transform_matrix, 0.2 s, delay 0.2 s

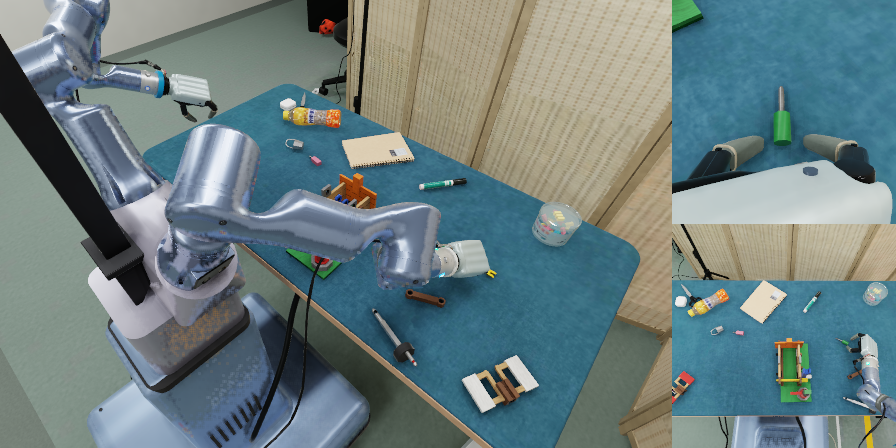R 500 -321 25, 34 56 -75, 85 -53 0, 34, tips -6 68 134, -4 125 141, -12 86 85, -30 85 81, -49 91 78. L 341 481 142, 11 13 -98, 89 -46 4, 33, tips -8 67 135, -6 123 142, 5 86 86, 23 87 81, 41 93 79. Camera -130 -521 780, 49 47 -73, 68 -73 0
right matrix: 0.397 0.851 0.345 0.500 0.638 -0.526 0.562 -0.321 0.659 -0.003 -0.752 0.025; gripper: 0.034; thumb: -0.006 0.068 0.134; index: -0.004 0.125 0.141; middle: -0.012 0.086 0.085; ring: -0.030 0.085 0.081; little: -0.049 0.091 0.078
left matrix: 0.450 0.886 0.114 0.341 0.877 -0.462 0.135 0.481 0.172 0.039 -0.984 0.142; gripper: 0.033; thumb: -0.008 0.067 0.135; index: -0.006 0.123 0.142; middle: 0.005 0.086 0.086; ring: 0.023 0.087 0.081; little: 0.041 0.093 0.079

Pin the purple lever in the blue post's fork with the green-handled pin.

right matrix: 0.394 0.853 0.342 0.503 0.640 -0.522 0.564 -0.314 0.659 -0.003 -0.752 0.013; gripper: 0.033
left matrix: 0.450 0.886 0.114 0.341 0.876 -0.463 0.134 0.481 0.172 0.039 -0.984 0.142; gripper: 0.032
